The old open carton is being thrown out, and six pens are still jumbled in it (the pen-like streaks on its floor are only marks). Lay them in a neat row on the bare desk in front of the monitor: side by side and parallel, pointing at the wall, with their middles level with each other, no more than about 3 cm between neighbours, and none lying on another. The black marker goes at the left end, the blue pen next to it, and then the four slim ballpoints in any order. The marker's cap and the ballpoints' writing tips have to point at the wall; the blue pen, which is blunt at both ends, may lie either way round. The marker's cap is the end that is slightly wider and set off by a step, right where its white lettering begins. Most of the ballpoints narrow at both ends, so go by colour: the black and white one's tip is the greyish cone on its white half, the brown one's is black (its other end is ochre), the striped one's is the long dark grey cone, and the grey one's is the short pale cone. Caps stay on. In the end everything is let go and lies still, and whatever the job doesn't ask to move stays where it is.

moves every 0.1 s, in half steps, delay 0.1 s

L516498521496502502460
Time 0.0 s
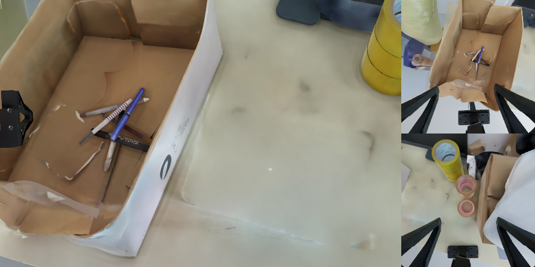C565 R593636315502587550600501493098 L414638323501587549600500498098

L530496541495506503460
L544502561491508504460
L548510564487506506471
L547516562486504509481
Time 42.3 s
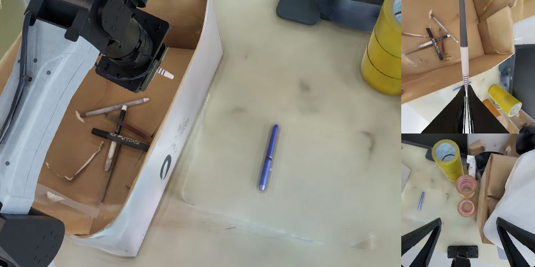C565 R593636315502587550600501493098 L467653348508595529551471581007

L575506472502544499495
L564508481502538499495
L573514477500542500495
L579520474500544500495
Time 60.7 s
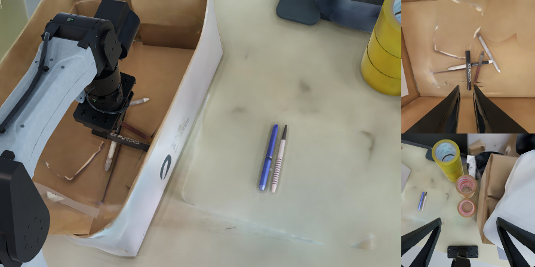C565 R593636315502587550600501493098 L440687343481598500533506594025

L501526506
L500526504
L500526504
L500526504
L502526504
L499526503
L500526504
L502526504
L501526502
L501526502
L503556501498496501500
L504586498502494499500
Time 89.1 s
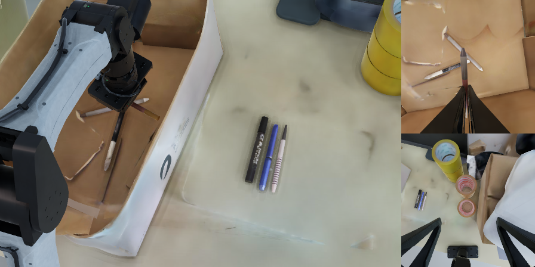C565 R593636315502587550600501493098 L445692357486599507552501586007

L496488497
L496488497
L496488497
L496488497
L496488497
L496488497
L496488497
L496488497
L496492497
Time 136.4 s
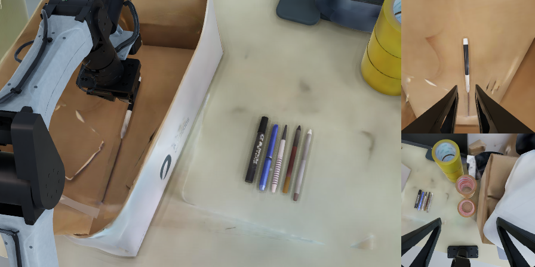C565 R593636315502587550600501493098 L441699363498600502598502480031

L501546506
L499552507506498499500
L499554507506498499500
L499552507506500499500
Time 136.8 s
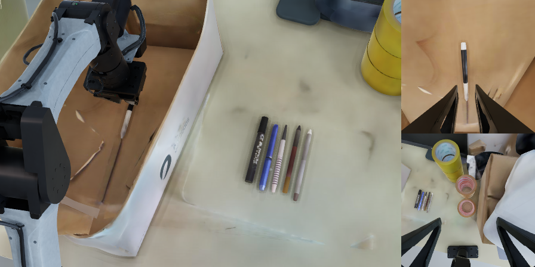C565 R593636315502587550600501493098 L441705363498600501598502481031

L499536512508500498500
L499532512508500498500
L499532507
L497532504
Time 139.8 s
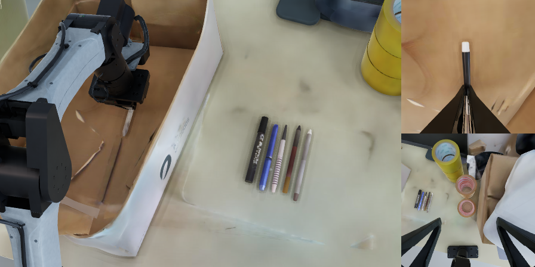C565 R593636315502587550600501493098 L442709365498600503598502481008

L501410502
L498418492492500502494
L498444486488500503494
L498464486488500503494
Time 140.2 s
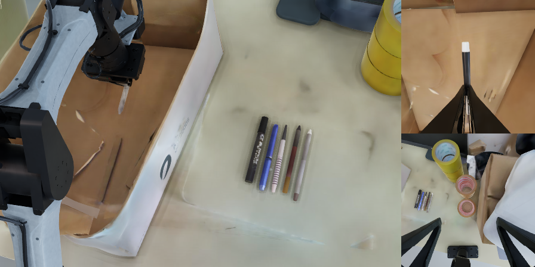C565 R593636315502587550600501493098 L442695370499600508598502481008

L495484480490500502494
L495492480492500502494
L495494485494500501494
L496494486
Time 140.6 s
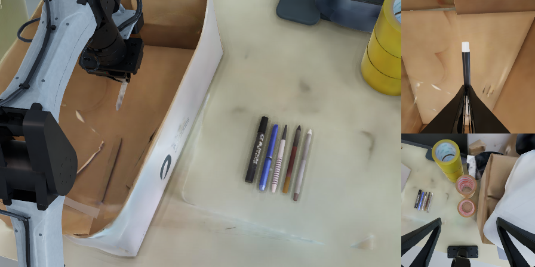C565 R593636315502587550600501493098 L442693369499600505598502481008

L497494488
L499494489
L500494491
L500494491
L498494492
L498494492
L498494492
L500494491
L500494491
L498494492
L498494492
L500472491503508501494
L502452490504516500494
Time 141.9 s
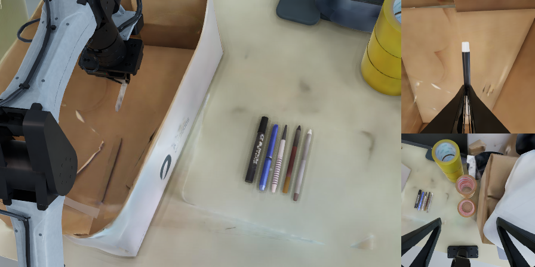C565 R593636315502587550600501493098 L442693369499600504598502480008

L507422486512530501494
L509392482518540500494
L521376475524548500494
L529356469530552499494
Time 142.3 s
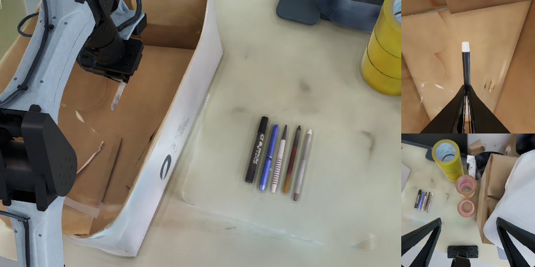C565 R593636315502587550600501493098 L443690368499600505595503469008

L537354461533554500494
L540370453529554502494
L542396443521554503494
L543414440518554505494
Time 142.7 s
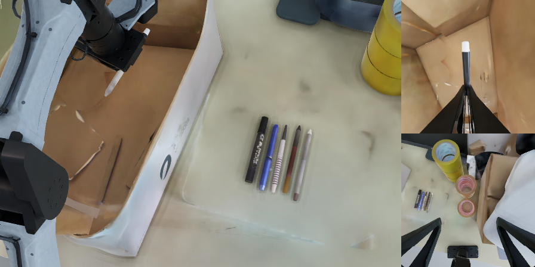C565 R593636315502587550600501493098 L449672365502598519584509446008

L545426437514554507494
L546426434514556507494
L549428431515556504494
L548432427515556504494
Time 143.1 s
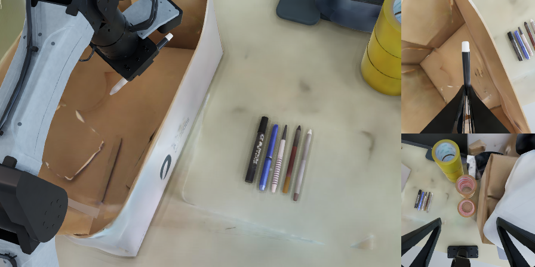C565 R593636315502587550600501493098 L457664358506597523566514426008

L548438424513554505494
L551442425512554503494
L552450427511554504494
L549458426509554505494
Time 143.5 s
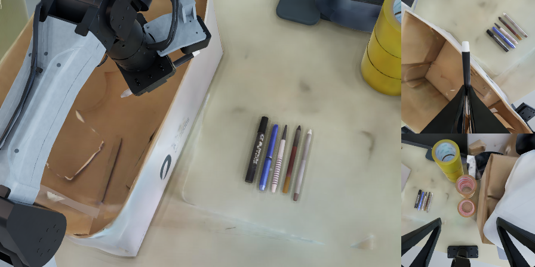C565 R593636315502587550600501493098 L467659349510596526543519412008

L550462423508554503494
L549466422506554504494
L549468420507554501494
L549472422507554501494
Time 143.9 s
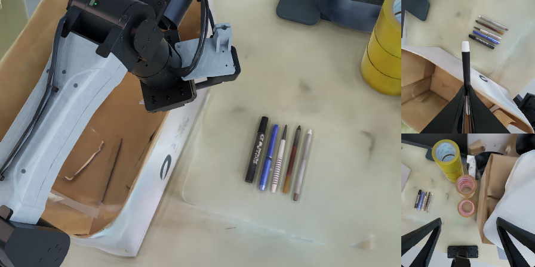C565 R593636315502587550600501493098 L477657341513596524517521404008

L550476419506554499494
L554478422506556499494
L554486422505556497494
L555490424504554498494
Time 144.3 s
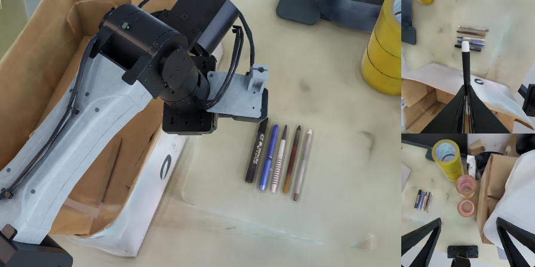C565 R593636315502587550600501493098 L486658330514597520489522403008

L554496426501554497494
L556498427499554498494
L555512430496552500494
L555526430495552503494
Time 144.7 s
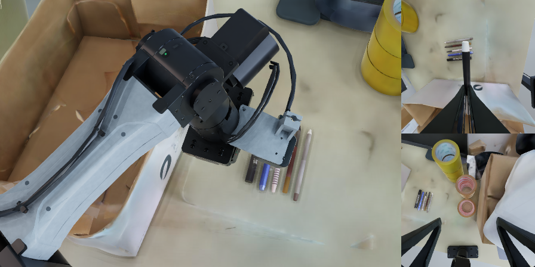C565 R593636315502587550600501493098 L495660320516597515462521410008

L539526451493538503494
L539540455491536504494
L544548457491538504494
L540542459492534502494
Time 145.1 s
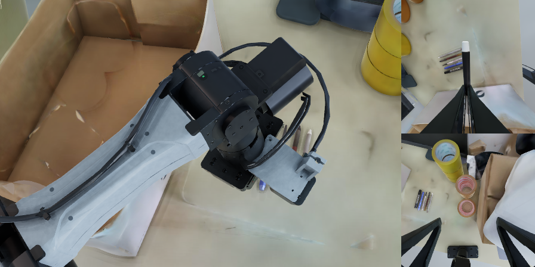C565 R593636315502587550600501493098 L502665313514598510444516419008

L545552455492530502494
L546558456491524500494
L547566458492520502494
L546576461489514501494
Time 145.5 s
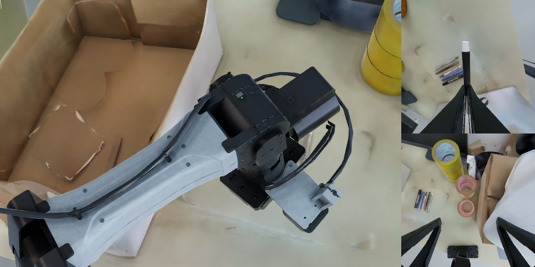C565 R593636315502587550600501493098 L508673307511599505432511427008

L541580465489506501494
L538582469489500501494
L533560476491498500494
L526562479492496502494
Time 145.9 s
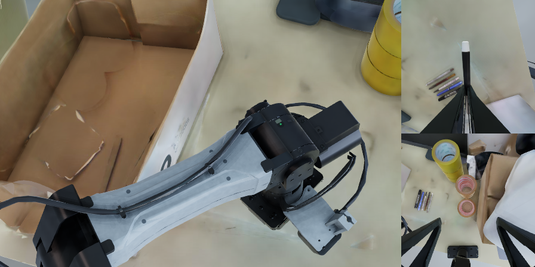C565 R593636315502587550600501493098 L513687303506600501428505431008

L517568483493496503494
L510584484492496506494
L508566485494496505494
L508560489497496499494
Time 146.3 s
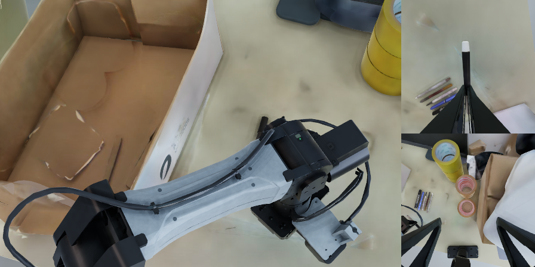C565 R593636315502587550600501493098 L514698302501600498428500431008

L509548491499496494494
L507538492499496494494
L508534494500498491494
L511532495502498490494
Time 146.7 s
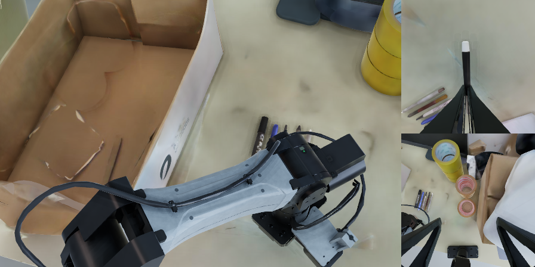C565 R593636315502587550600501493098 L514706301501600498428499430008

L506534493500500491494
L508522494500500491494
L511516495500500491494
L508514494499500494494
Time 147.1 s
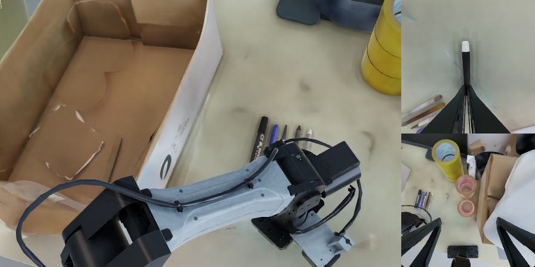C565 R593636315502587550600501493098 L515711301503600499428501430008

L503516492
L502514490
L499512489
L499508489
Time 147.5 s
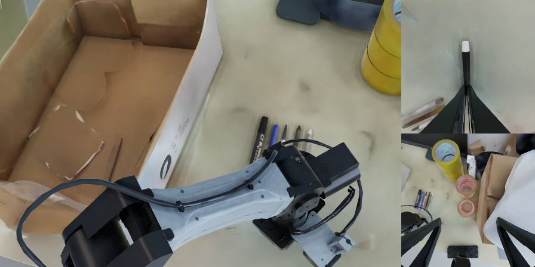C565 R593636315502587550600501493098 L515712302505600500428503430008

L499502489
L497494488
L499496487
L499496487
L499496489
L499496487
L498496490
L498496490
L499496489
L499496487
L499496489
L499496489
L499496487
L499496487
L498496490
L499496489496500500534
L499496487496500500534
L497496488496500500524
L497496488
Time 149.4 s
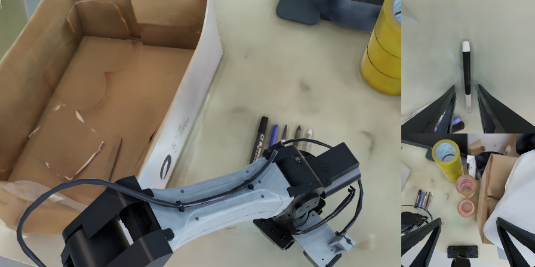C565 R593636315502587550600501493098 L516712302505600500428504430040

L497496488
L497496488
L497496488
L497496488
L494480487502498508500
L490464487507498514500
L489448490514498520500
L487438500520496524500
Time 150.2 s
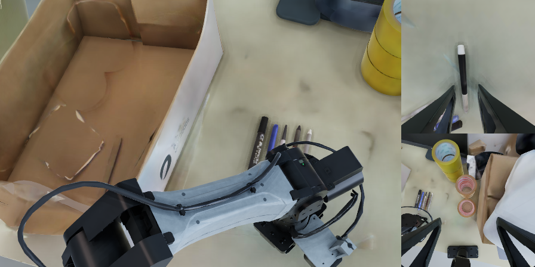C565 R593636315502587550600501493098 L515710300502600500428501431040

L487408510530494530500
L487382519535494537500
L483408517532450527500
L465450510527406516500
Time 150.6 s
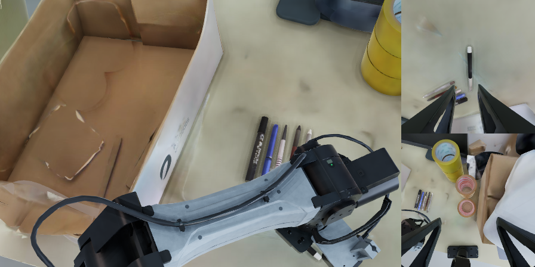C565 R593636315502587550600501493098 L520696300496599512429506430040

L450490506521370508500
L462500509522352496500
L475502512525344488500
L482500513528340485500
